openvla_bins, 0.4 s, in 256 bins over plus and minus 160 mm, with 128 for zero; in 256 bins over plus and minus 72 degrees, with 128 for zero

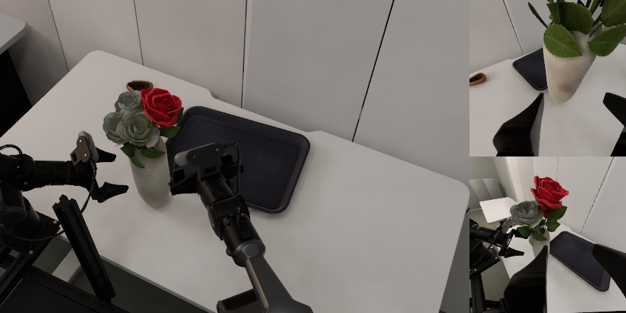R -82 9 1091, -37 -46 81, 92 -29 25, 76. L -293 41 1279, 79 3 62, 41 72 -56, 99. Camera 1205, 0 -62 -78

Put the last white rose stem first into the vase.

done
